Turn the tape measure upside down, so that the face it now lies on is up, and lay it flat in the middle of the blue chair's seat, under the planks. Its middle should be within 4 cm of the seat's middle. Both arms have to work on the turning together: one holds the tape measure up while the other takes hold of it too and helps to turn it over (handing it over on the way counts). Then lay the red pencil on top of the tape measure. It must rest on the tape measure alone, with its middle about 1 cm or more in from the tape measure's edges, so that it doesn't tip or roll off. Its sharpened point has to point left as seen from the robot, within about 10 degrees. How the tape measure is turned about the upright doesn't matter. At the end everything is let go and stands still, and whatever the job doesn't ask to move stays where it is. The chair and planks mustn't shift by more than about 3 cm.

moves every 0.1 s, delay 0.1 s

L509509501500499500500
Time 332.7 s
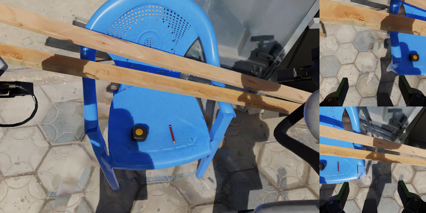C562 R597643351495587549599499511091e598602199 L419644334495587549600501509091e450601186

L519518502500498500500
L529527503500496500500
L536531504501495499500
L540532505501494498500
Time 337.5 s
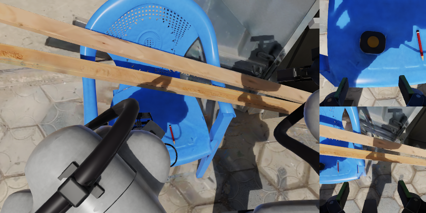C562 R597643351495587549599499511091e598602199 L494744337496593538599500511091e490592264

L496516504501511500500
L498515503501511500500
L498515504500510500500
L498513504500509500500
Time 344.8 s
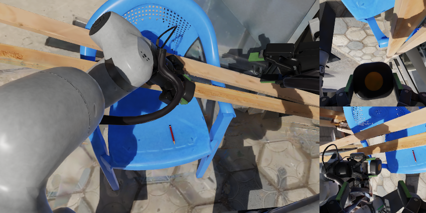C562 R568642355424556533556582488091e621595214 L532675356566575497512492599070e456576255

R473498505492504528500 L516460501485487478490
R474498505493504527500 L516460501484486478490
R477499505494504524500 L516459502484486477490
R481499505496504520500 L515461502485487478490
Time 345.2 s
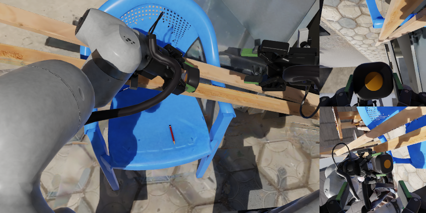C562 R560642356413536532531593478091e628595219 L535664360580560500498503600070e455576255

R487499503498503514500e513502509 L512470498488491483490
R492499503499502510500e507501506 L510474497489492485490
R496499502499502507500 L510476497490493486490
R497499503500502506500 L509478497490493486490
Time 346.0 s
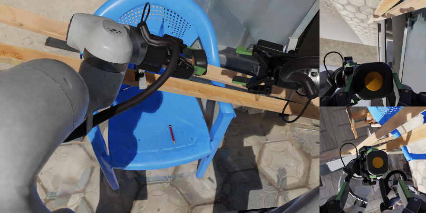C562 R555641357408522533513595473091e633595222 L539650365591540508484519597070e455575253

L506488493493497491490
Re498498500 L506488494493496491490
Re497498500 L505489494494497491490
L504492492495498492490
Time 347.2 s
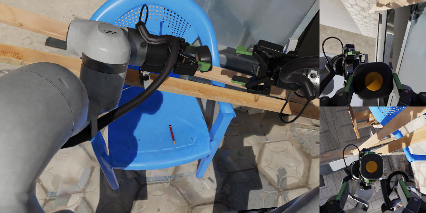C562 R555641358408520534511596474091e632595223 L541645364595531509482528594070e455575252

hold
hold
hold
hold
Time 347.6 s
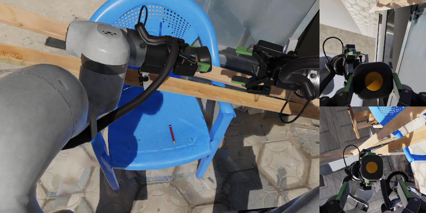C562 R555641358408520534512596474091e632595222 L541646364595531509481528594070e455575251

hold
hold
R488501504
R477503507
R465507512
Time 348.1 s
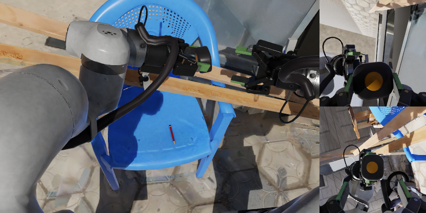C562 R554641358408520535511596474091e632595224 L541646364595531509481528594070e455575251

R457510516
R464510515
R469507515
R475504516
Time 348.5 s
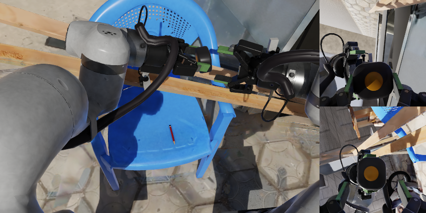C562 R543644360408519534510596474091e633591231 L541646364595531509481528594070e455575251

R482501515
R486500513
R492499510500501499460
R496498508500501499460
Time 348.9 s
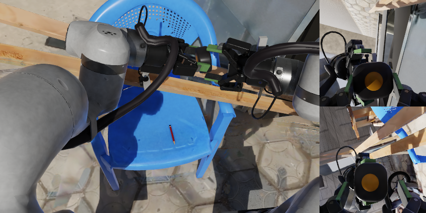C562 R537645362408520533511596473089e633588238 L541646364595531509481528594070e455575251

R498497507501501499460
R498497506501501499460
R498498505501500499460e499498505
R498500504501500499460
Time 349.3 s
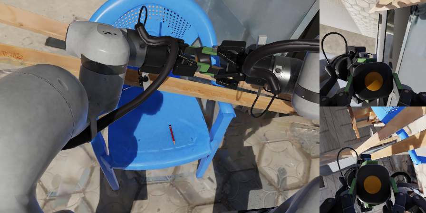C562 R537645363408519534510596473062e632588239 L541646364595531510481528594070e455575251

R498500504500500499460
R498500504500500499460
R498500504 L502499500500500500521
R499500503 L502499500500500500521
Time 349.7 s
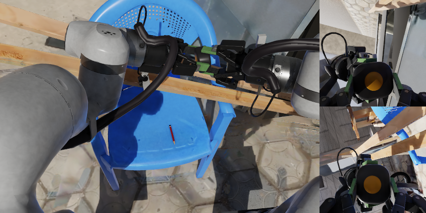C562 R537645363408520534511596473062e632587239 L540646364595531510481528594070e455575251

R500500502 L498498498500501500521
L492498498500500500515
R510496502 L477497497499500500506
R519495502501500501490 L465495496
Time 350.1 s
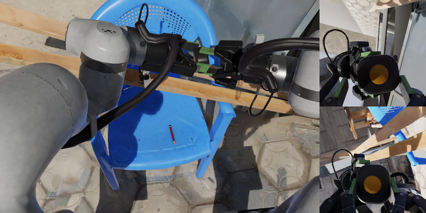C562 R536646364409522534513595473062e631586241 L541644364595530509483528594091e455575251

R518509497501499496490 L453493495
R514524491500498490490 L446495492499498503500
R507527487500498489490 L451498490499498504500
R498536482499498487490 L455499488499498504500
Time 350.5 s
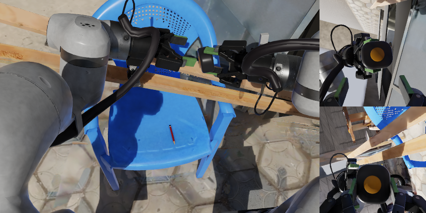C562 R540649365410526535518595474062e631586240 L531639365596527509484528595091e455575249

R492540480499498485490 L457500488499499504500
R489545478499498483490 L456499488498499504500
R492535482499498486490 L464502490498499504500
R491535482500498486490e485493502 L468503491498499503500
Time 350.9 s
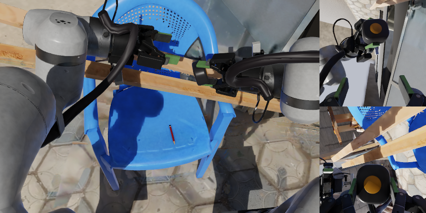C562 R537661361414539534531591473062e627584242 L520636363596528509483527595091e455575245

R491537483500498486490 L472504490498499503500
R489542482500498484490 L471504490498499503500
R491534485500499488490 L475505491498498503500
R490535485499499487490 L481507492498498503500
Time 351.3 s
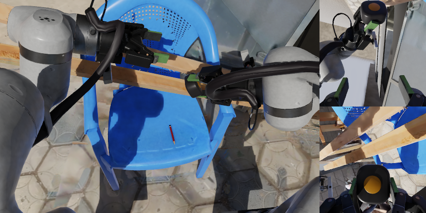C562 R534671357421552532545585474062e622581245 L514634363596528509483527595091e455575243

R490537485500499487490 L487508493498499503500
R489541484500499485490 L490509493498499503500
R492534487500499488490 L490509493498499503500
R493536487500499487490 L490509494498499502500
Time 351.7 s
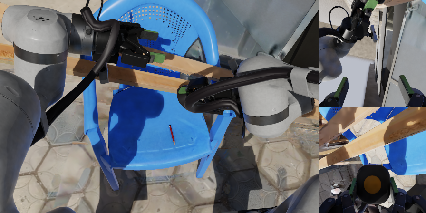C562 R530682353428562531557578474062e617578250 L513633362595529509483527595091e455575243

R493537488500499486490 L491508494
R491540489500499484490 L494505496
R492531493500499487490 L497503498
R491533494500499487490
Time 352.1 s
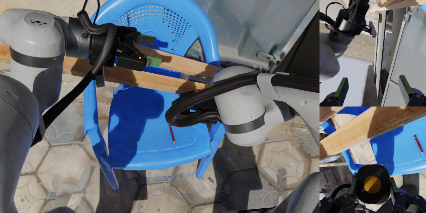C562 R527694348437572529567569474062e609576257 L510636361595530509482528594091e456575242

R491536495501500486490
R490541494501500484490
R492534496500499487490
R491536497500499486490
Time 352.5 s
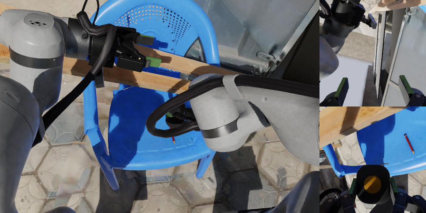C562 R523704345447580528576559475062e596574264 L510636361595531509482528594091e456576241

R492538498501500485490
R491542497501500483490
R493533498501500486490
R493536499500499486490
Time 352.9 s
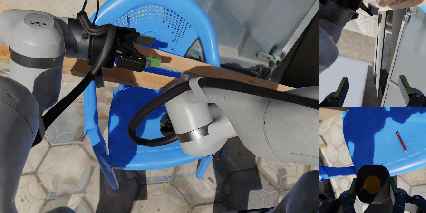C562 R520715341459587527584548476062e582576271 L510636361595531509482528594091e456576241

R493538499501499485490
R493540498501500484490
R492544497501500482490
R491546497501499482490
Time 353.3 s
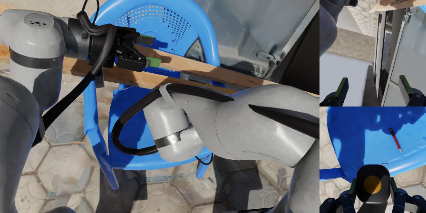C562 R517726338471592526591535477062e566580277 L510636361595531509482528594091e456576241

R492543498501500483490
R492543501501501483490
R492544504502501483490
R493542507502502485490
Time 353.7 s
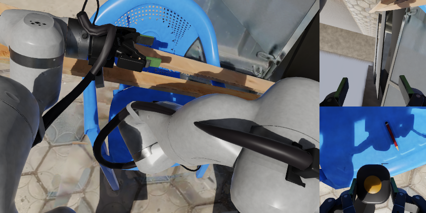C562 R513739335487596526596518481062e550590282 L510636361595531509482528594091e456576241

R495541520504502486490
R496538532505501487490
R497534540507500488490
R499525550508499491490
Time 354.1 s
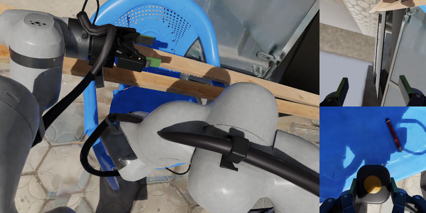C562 R511751337501596529598505481062e537603287 L510636361595531509482528594091e456576241

R501518556509498493490
R503510557509498495490
R504505558509497497490
R504502554509497498490e489519501
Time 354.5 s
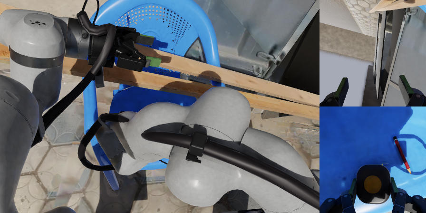C562 R510759349507593536599499484062e530614292 L510636361595530509482528594091e456576242

R504501548508498498490e489517498
R501501537506498499490
R500502530504497500490
R500502525503498500490
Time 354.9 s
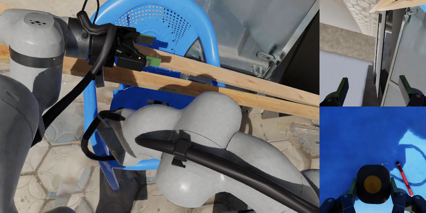C562 R510760361509590543599498486062e527619292 L510636361595530509482528594091e456575242

R502501524503498500490
R502500522502498500490
R503499521502498500490
R503498517
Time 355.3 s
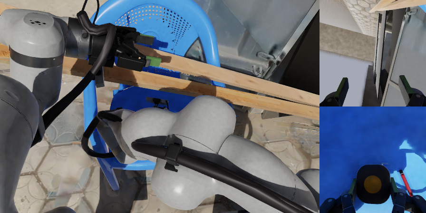C562 R510761365509589546599497486062e525622291 L510636361595530509482528594091e456575242

R503498517
R503498517501497501490
R503498519502497501490e498502497
R503497517
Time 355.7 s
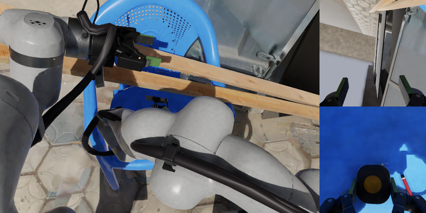C562 R510761368509588547599497487062e525624292 L510636361595530509482528594091e456575242

R503497512
R503498508
R503497508
R503497508
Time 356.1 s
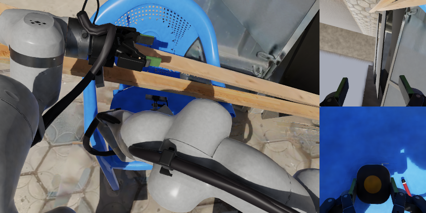C562 R510761370509587548599496489062e524624291 L510636361595530509482528594091e456575242

R504497509
R504497507
R505498503
R504499499
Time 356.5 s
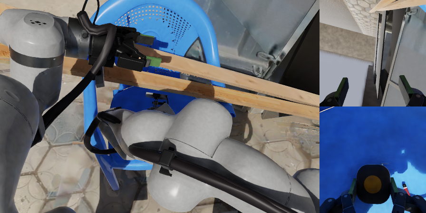C562 R510761372508587549599498489062e524624291 L510636361595530509482528594091e456575242

R502499497
R501498497
R499497498
R499497498
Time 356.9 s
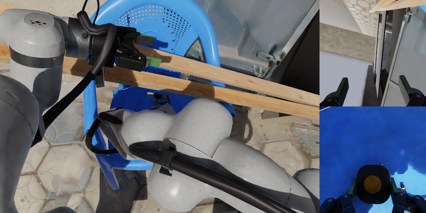C562 R511761372508587549599497489062e524624291 L510636361595530509482528594091e456575242

R498497498
R499498498
hold
hold
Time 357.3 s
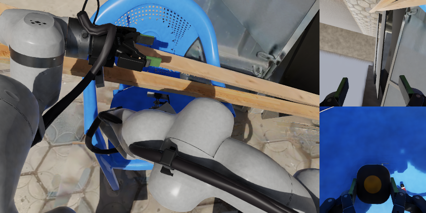C562 R511761372507587548599498488062e524623291 L510636361595530509482528594091e456575242

hold
hold
hold
hold
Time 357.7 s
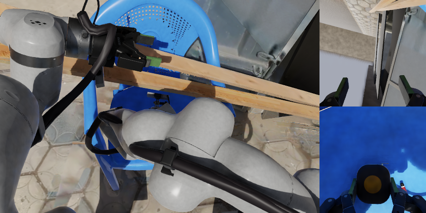C562 R511761371507587548599498489062e524623291 L510636361595530509482528594091e456575242

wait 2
R500505502e500504504
R501509502e497508502
R502512501
R503514500
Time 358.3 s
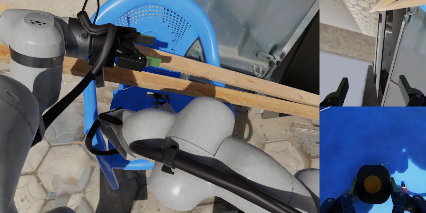C562 R510761372506588548599498489062e525623291 L510636361595530509482528594091e456575242

R503513501
R502511502
R501507503
R501507503
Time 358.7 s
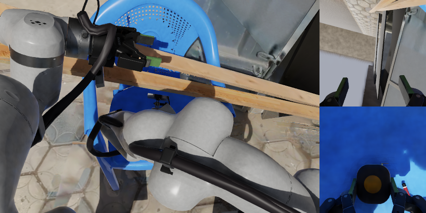C562 R511763371506588547599499489062e524624291 L510636361595530509482528594091e456575242

R501507503501500498525
R501506503501500498525
R501506503501500498525e493511496
R501505503501500499517e494510495
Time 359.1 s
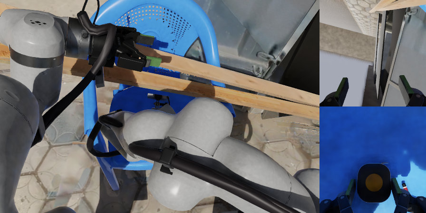C562 R511764371507588547599499489075e524624291 L510636361595530509482528594091e456575242

R499502497501500499507
R496499490
R496495477
R496491468
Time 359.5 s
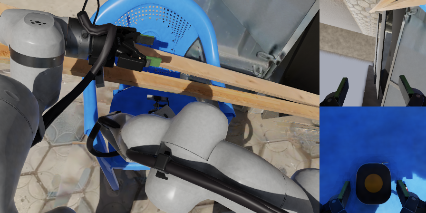C562 R511765371508587548599497490087e522627289 L510636361595530509482528594091e456575242

R503488460498498501500
R509486454495495501500
R522484462490490502500
R532483472487487502500
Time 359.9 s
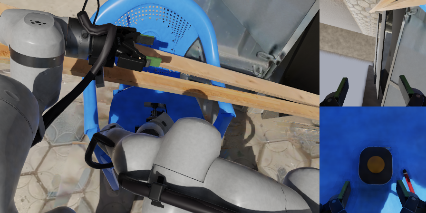C562 R510764362507587548600495495087e520625279 L510636361595530509482528594091e456575242

R530484483488491502500
R530484487488491502460
R526486488488491503460e520464506
R523487489488490503460
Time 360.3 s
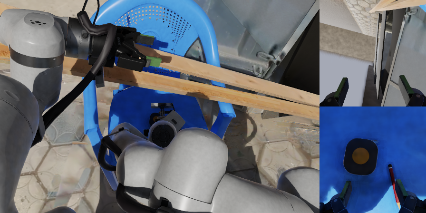C562 R518762359503591541600494505078e521620272 L510636361595530509482528594091e456575242

R520487489489491503460
R514488488491493503470
R511489488492494503480
R509490489492494503491
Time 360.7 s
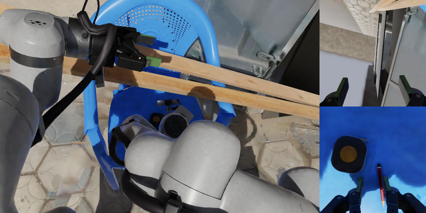C562 R524761359500594534599495513037e523615274 L510636361595530509482528594091e456575242

R509490490493494503500
R510490491493495503500
R510489492493495504500
R508490492494496504500
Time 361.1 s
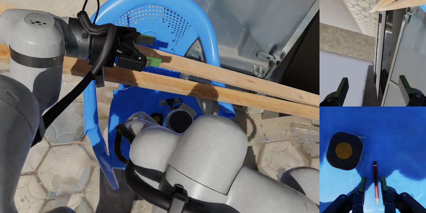C562 R526761358499595530598495517032e525613276 L510636361595530509482528594091e456575242

R505490492495497504500
R502491492496498503500
R500492491496499503500
R499492491497499503500
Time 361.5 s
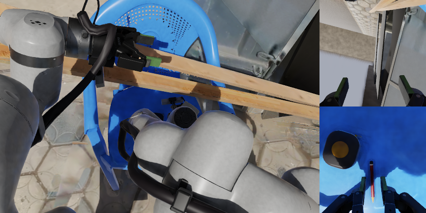C562 R528760359498596528598496520032e527611277 L510636361595530509482528594091e456575242

R500493491497500503500
R499493493497500503500
R499494495498500503500
R499496497
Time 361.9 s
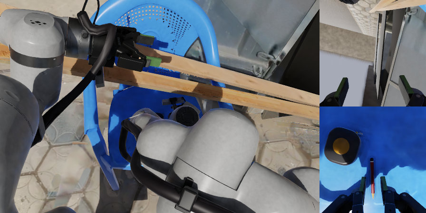C562 R528759357497596526598498520032e528609277 L510636361595530509482528594091e456575242

R499499498
hold
R499503500
R500503500
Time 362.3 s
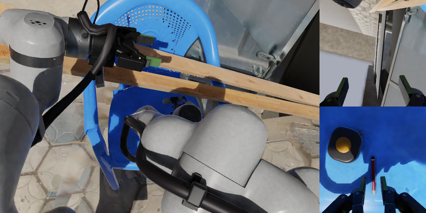C562 R528757356495597525598500520032e530607278 L510636361595530509482528594091e456575242

R500503501
R501502502
R501502503
R501502503
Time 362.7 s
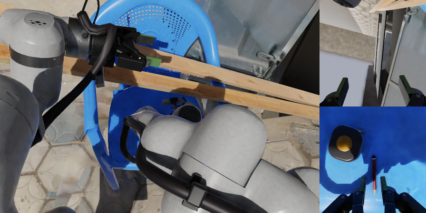C562 R528758356494597525598501520032e530607278 L510636361595530509482528594091e456575242

R501502503
R501502503
R500501503
R499501503
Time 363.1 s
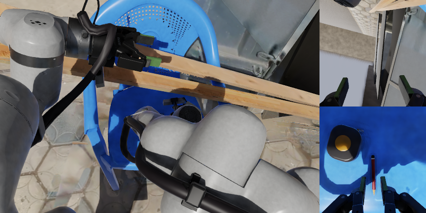C562 R528758356495597525598500520032e530607278 L510636361595530509482528594091e456575242

R499500503
R499499502
R500499502
hold
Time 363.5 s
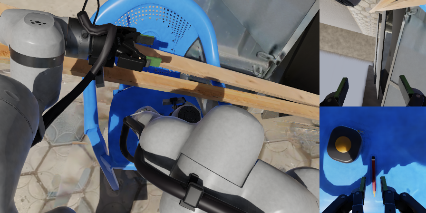C562 R528758356495597525598500520032e529608278 L510636361595530509482528594091e456575242

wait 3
R502504500499500499500
R502509500
R502513500
R501517499498499499500
R499518498
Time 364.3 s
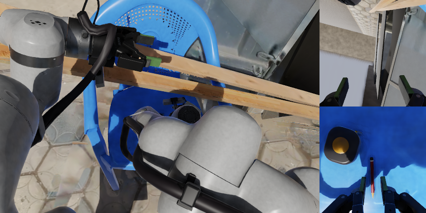C562 R529760357496597525598499520032e528609278 L510636361595530509482528594091e456575242

R497517497
R496514497
R496511496498499502500
R495507496498499502500
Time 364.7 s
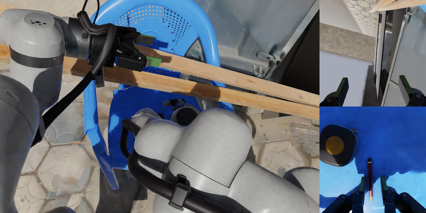C562 R529763357498597525598497520032e526612279 L510636361595530509482528594091e456575242

R495505496497499502500
R495504496497499502468
R495504496497499502468
R497503496498499502472
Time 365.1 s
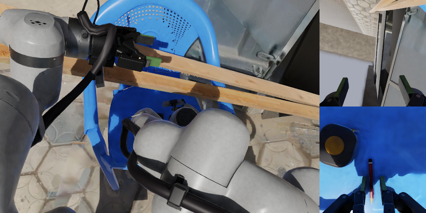C562 R529764357497597525598498520024e526613279 L510636361595530509482528594091e456575242

R498502497499499501482
R497502497499499501492
R497502496499500501494
R497497496499500501494
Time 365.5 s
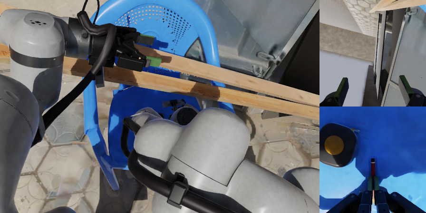C562 R529764357496597524598499520007e526613279 L510636361595530509482528594091e456575242

R497492496499500501494
R496488496499505502494
R495483497500509502494
R495482497501517502494
R497483497502523502494
R499485497503526502494
